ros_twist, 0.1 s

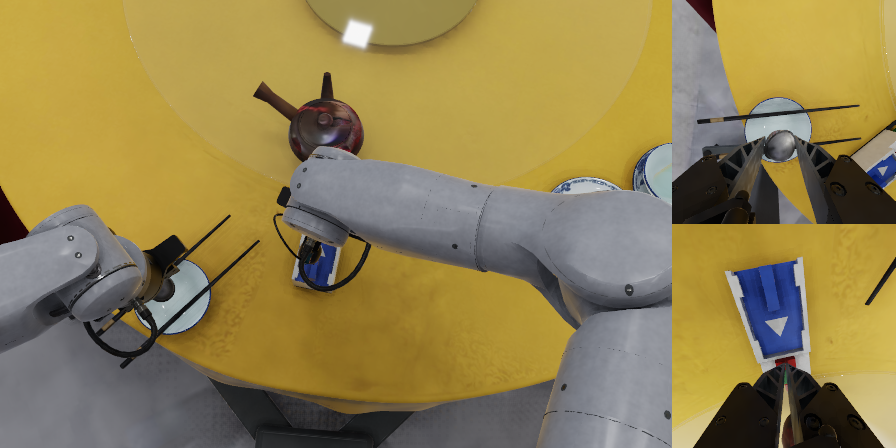R 424 -8 61, 22 6 -97, 31 94 13, 0. L 293 213 106, 12 2 -99, 70 -71 7, 34. Camera 130 -48 940, 31 3 -95, 8 -100 0

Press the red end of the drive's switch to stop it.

right_twist: {linear: {x: 0.004, y: 0.001, z: -0.018}, angular: {x: 0.00, y: 0.00, z: 0.00}}
right_gripper: {position: 0.000}
left_twist: {linear: {x: 0.000, y: 0.000, z: 0.000}, angular: {x: 0.00, y: 0.00, z: 0.00}}
left_gripper: {position: 0.022}
